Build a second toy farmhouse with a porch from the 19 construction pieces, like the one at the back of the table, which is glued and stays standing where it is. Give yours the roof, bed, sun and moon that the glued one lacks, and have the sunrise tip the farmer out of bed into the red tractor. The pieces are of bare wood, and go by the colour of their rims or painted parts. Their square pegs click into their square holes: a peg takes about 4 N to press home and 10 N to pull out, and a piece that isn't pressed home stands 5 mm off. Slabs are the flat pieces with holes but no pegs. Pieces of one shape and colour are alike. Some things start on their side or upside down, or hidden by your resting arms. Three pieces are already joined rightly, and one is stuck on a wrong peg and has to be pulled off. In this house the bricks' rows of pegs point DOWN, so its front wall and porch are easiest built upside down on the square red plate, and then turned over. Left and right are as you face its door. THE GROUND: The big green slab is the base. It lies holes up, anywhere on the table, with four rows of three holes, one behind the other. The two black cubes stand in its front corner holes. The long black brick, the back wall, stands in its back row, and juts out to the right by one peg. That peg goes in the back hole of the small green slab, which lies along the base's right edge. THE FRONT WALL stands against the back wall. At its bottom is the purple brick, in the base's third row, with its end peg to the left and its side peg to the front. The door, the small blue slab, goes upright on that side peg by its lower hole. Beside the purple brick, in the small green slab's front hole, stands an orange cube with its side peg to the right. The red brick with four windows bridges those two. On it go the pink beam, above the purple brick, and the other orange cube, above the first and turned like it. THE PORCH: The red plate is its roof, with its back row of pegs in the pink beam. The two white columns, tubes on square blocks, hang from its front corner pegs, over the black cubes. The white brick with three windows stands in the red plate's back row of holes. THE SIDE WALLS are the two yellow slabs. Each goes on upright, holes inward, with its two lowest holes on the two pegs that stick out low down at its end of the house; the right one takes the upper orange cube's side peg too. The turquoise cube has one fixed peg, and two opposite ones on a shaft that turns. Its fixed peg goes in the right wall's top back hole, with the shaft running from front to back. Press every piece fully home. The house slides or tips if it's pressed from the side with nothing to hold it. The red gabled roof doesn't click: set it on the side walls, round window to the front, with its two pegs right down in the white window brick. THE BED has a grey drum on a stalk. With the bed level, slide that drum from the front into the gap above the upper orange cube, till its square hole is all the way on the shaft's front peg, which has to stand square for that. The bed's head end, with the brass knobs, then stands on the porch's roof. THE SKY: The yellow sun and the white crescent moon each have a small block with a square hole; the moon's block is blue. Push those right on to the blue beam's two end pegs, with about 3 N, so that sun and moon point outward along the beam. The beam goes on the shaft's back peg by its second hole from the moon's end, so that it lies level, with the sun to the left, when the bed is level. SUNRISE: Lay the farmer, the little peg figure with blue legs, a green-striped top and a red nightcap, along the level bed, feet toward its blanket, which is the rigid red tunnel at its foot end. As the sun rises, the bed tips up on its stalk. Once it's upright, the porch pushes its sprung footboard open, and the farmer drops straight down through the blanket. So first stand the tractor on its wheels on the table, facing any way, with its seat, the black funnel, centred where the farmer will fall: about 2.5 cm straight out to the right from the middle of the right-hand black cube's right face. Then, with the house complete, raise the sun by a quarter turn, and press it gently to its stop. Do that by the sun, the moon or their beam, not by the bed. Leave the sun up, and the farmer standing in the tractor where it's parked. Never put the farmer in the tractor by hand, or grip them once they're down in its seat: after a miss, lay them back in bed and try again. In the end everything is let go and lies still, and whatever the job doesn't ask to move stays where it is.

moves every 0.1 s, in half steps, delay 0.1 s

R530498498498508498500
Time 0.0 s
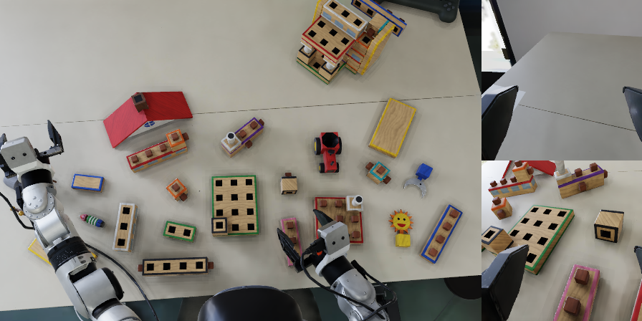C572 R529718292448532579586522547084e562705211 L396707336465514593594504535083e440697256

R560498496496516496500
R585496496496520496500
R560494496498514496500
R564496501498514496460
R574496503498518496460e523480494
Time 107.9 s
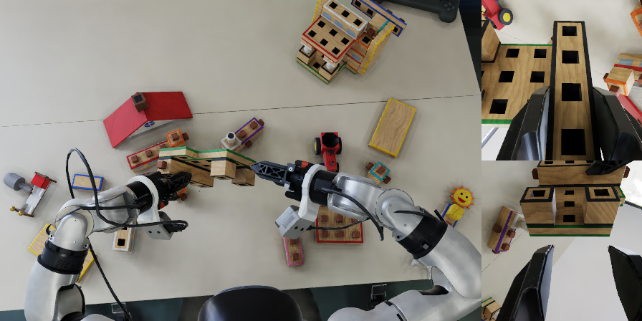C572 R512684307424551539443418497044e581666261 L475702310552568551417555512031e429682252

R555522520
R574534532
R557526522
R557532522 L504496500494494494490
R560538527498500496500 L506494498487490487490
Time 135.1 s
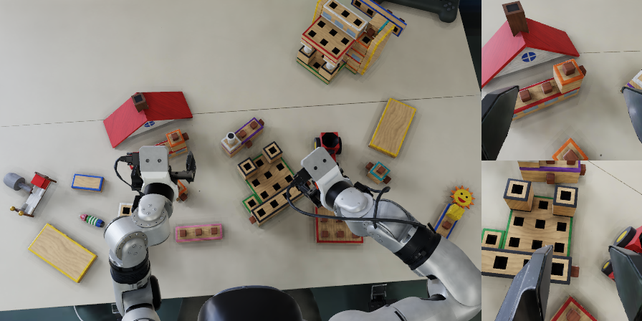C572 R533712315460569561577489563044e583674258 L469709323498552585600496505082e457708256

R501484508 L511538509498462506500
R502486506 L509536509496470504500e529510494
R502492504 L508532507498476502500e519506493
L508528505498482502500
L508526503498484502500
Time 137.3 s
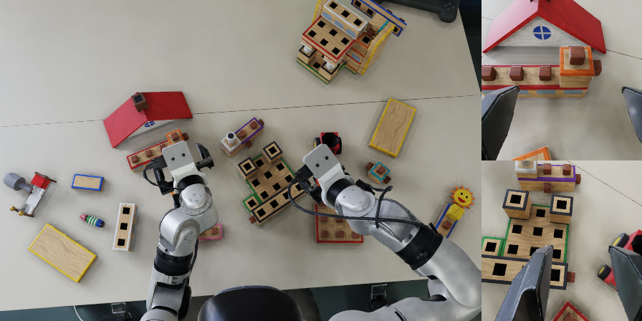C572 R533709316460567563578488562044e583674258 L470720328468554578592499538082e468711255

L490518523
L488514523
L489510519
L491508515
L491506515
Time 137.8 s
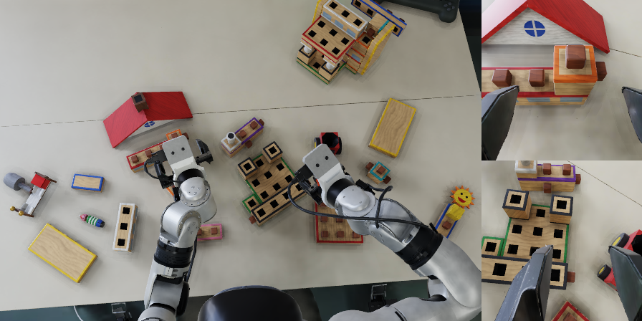C572 R533709316460567563578488562044e583674258 L469725332469554578592499538082e467710256

L489506517
L491506515
L491506515
L491506515
L491502511502498502469
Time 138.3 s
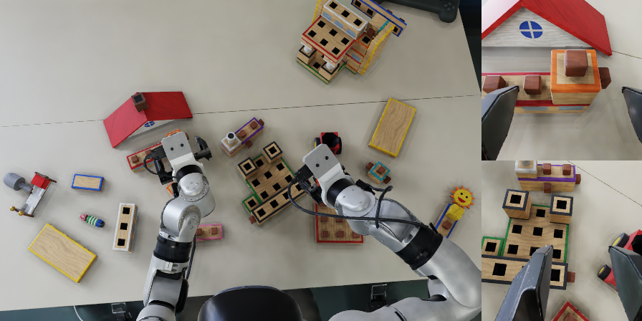C572 R533709316460567563578488562044e583674258 L468727335469555578593499538082e467709258

L493500508502498502469
L496496506502498500481
L496496504500498500487
L496498504500500500487
L498496504500500500487
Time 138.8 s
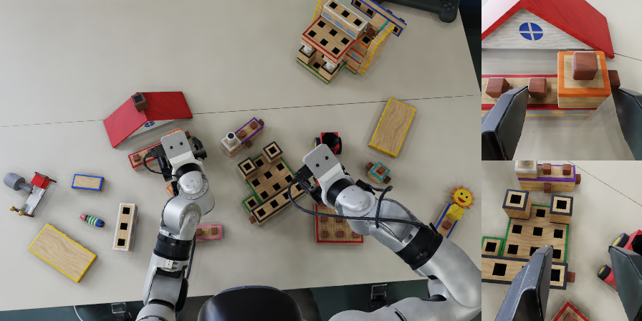C572 R533709316460567563578488562044e583674258 L467727336468554578592499538065e467709258

L498496502
L498498502
hold
hold
L499498482
L500498468
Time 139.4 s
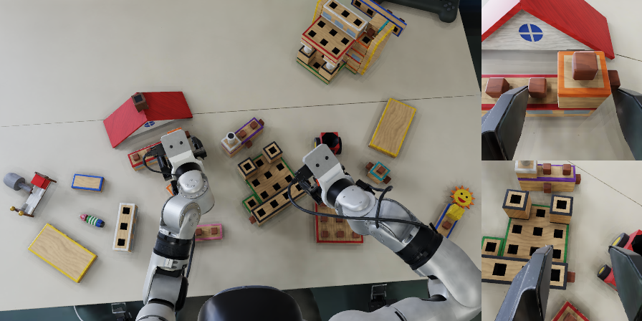C572 R533709316460567563578488562044e583674258 L467727336468554578592499538065e467709258

L503498460
L504498474
L506496478
L508498479
L506502476
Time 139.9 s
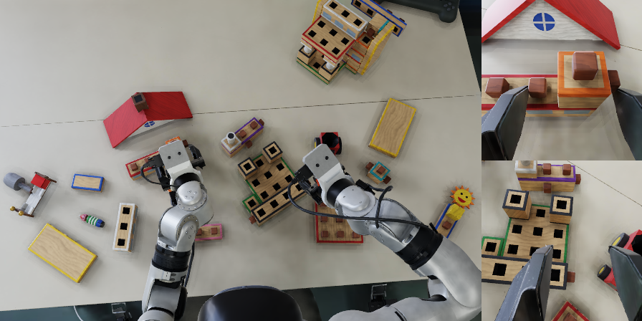C572 R533709316460567563578488562044e583674258 L467727329467554578592499539065e466711254

L505502480
L507502480
L505500480
L505502480
L507502484
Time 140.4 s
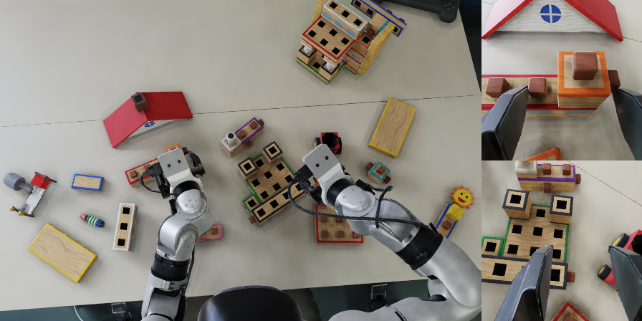C572 R533709316460567563578488562044e583674258 L467726326467554578592499540065e466713251

L507502490
L506502494
L506504494
L506504494
L504504494
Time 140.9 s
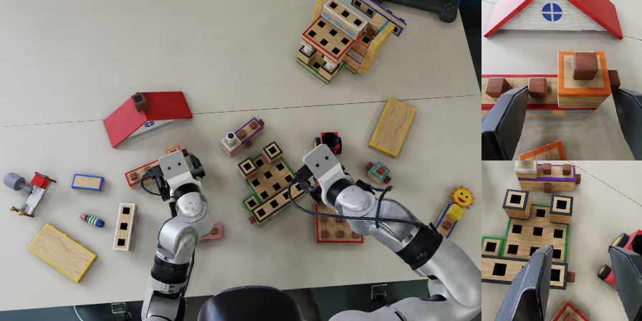C572 R533709316460567563578488562044e583674258 L467726325467553578592499539065e466713250

L504504496
L504502498
hold
hold
L498502500500500500516
L498502500500500500516
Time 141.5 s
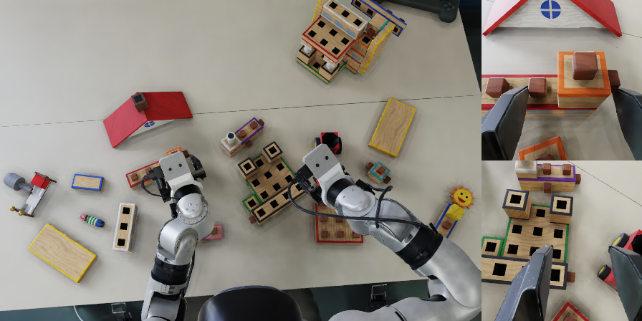C572 R533709316460567563578488562044e583674258 L467727325468554578592499539066e466713250

L500500500500500500511
hold
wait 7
L507488480
L515476463
L522464449
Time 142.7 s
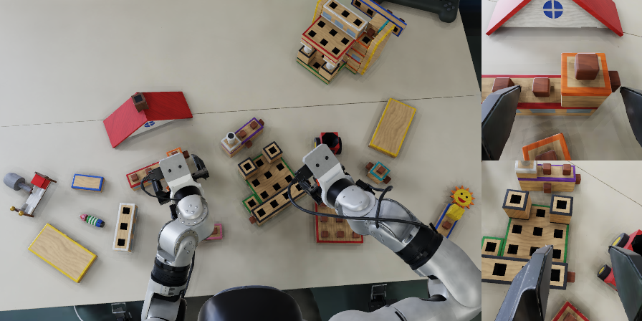C572 R533709316460567563578488562044e583674258 L467725322466554578592500540079e467714248

L526460448
L516474467
L507488484
L502500496
hold
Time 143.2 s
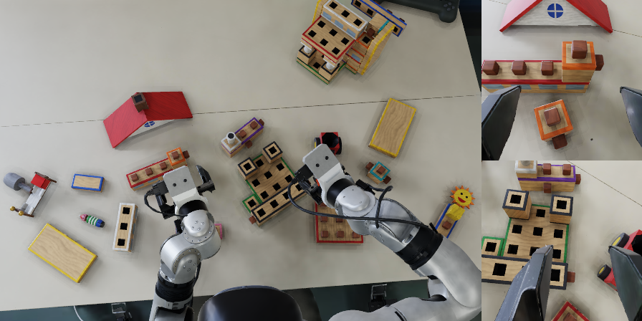C572 R533709316460567563578488562044e583674258 L470720316467553578592500539079e469715246

L502504498
L502504498
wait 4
L500496494496514504500
L501490486490530505500
L497486484488540505472
L493484487488542505472
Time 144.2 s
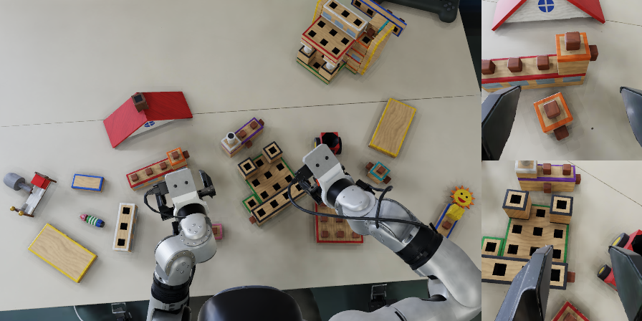C572 R533709316460567563578488562044e583674258 L471719314477557579597503525068e466714246

L489486491488542505484
L486486493488542503500
L480490497488542503500e426472521
L478496498486542503500e409462513
L480496501486540501500
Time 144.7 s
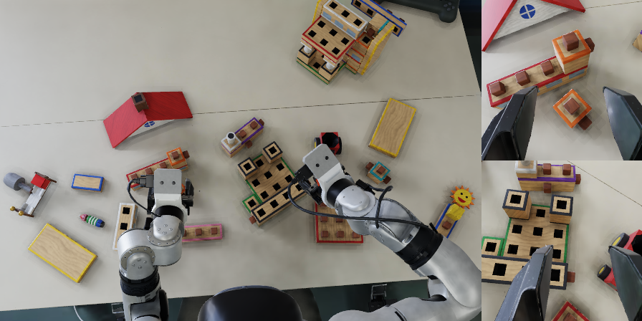C572 R533709316460567563578488562044e583674258 L467717312497562578599510497052e457710250

L486496503486540499500
L479498507486540501500
L465498511488536505500e408416491
L465498517488536505500e415404488
L472498520488538501500
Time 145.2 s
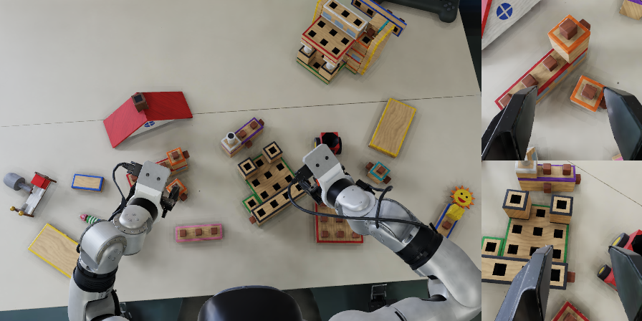C572 R533709316460567563578488562044e583674258 L462718312520573565591511460052e437696250

L470498524490536501500
L468500524492536501500
L466500524494536504500
L462498525494536506500
L462502525493536508500
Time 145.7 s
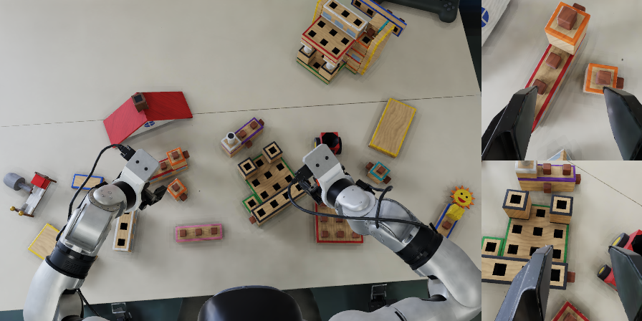C572 R533709316460567563578488562044e583674258 L459720314538580547574504432052e429682251

L462504525493536510500
L468500520497522508500
L474500520500520506500
L479498518500520504500
L482494523500522504500
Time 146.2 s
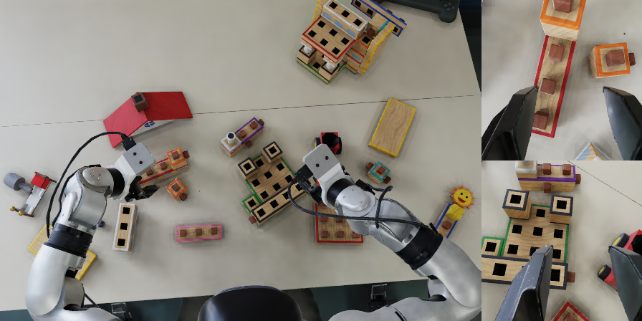C572 R533709316460567563578488562044e583674258 L457723316546584530554501416052e432679257

L480496521500520506500
L485498519500520504500
L487498519500520504500
L485494517502512504500
L485490515504504502500
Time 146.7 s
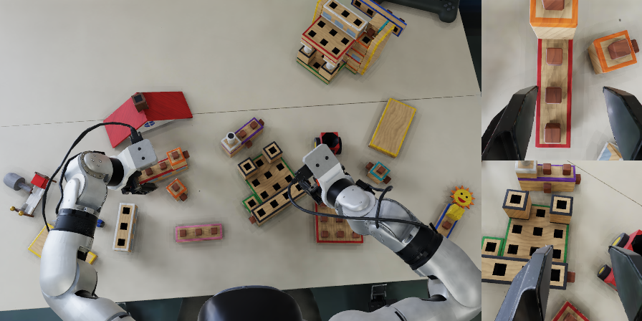C572 R533709316460567563578488562044e583674258 L456726317548586519540498408052e435679262

L485484515
L491482515506498498500
L493480516506496498500
L493480516508496501500
L493482514506496500500
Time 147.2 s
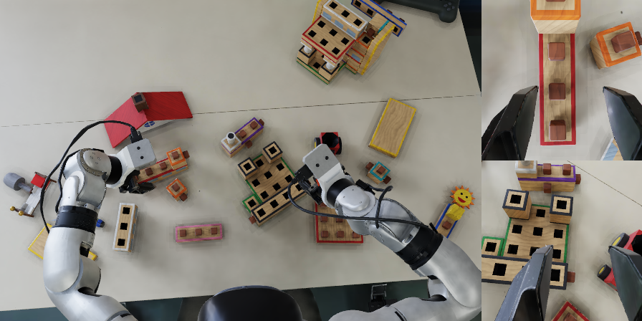C572 R533709316460567563578488562044e583674258 L455726317547586518538498408052e436679263

L493488510
L496494506
hold
hold
hold
